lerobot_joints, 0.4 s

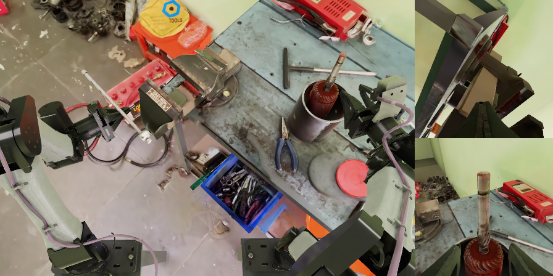R joints -47 75 39 10 -62 -24, 329 -363 243, 93 30 -21, 30 -95 1, 39. L joints 18 128 40 56 71 -93, 390 192 49, 56 -81 -18, 54 20 82, 0. Camera 9 -47 816, 36 1 -93, -1 -100 -1
{"right_j1.pos": -46.7, "right_j2.pos": 75.2, "right_j3.pos": 38.6, "right_j4.pos": 9.9, "right_j5.pos": -61.6, "right_j6.pos": -24.4, "right_grip.pos": 44, "left_j1.pos": 18.2, "left_j2.pos": 128.3, "left_j3.pos": 39.6, "left_j4.pos": 56.3, "left_j5.pos": 70.7, "left_j6.pos": -92.9, "left_grip.pos": 0}

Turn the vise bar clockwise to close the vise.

{"right_j1.pos": -46.7, "right_j2.pos": 75.2, "right_j3.pos": 38.6, "right_j4.pos": 9.9, "right_j5.pos": -61.6, "right_j6.pos": -24.4, "right_grip.pos": 44, "left_j1.pos": 13.9, "left_j2.pos": 100.1, "left_j3.pos": 26.5, "left_j4.pos": 46.2, "left_j5.pos": 67.4, "left_j6.pos": -97.3, "left_grip.pos": 0}
